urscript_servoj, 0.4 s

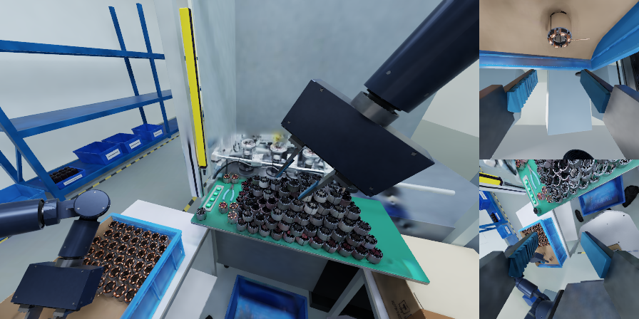R joints 60 80 153 82 149 -64 -83, 386 -103 544, 25 38 -89, -57 -68 -46, 52. L joints -2 47 18 -97 -131 111 -49, 237 439 213, -82 8 -57, -10 -100 0, 53. Torso joints 491. Base. Camera 143 0 739, 86 -1 -51, -1 -100 0
servoj([1.0455, 1.3957, 2.6648, 1.4353, 2.5938, -1.1149, -1.4528]) # right
rq_move(110) # right
servoj([-0.0420, 0.8162, 0.3215, -1.6877, -2.2791, 1.9457, -0.8609]) # left
rq_move(109) # left
set_torso([0.491])
set_base([0.000, 0.000, 0.0000])

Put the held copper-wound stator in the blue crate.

rq_move(112) # right
servoj([-0.1525, 0.8158, 0.2877, -1.6779, -2.3867, 2.0415, -0.9068]) # left
rq_move(110) # left
set_base([0.000, 0.000, 0.0001])
